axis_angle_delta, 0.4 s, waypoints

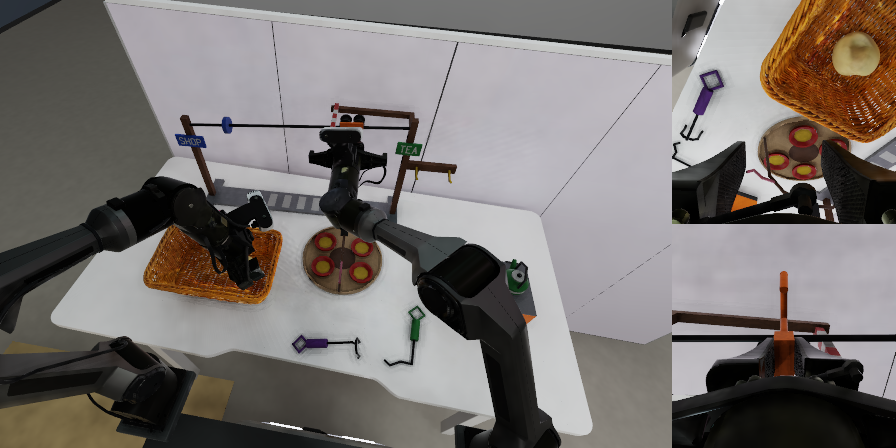R 522 32 290, 100 5 -5, -5 100 -8, 16. L 218 173 203, 20 -27 -94, 81 58 0, 57. Camera -95 -26 758, 62 8 -78, 17 -98 3

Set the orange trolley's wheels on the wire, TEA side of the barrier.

right position: -0.1 -0.1 -0.4; rotation: -0.51 -0.29 -0.81 0.5; gripper: 0.0
left position: 0.0 0.0 0.0; rotation: -0.78 0.60 -0.18 0.1; gripper: 5.7
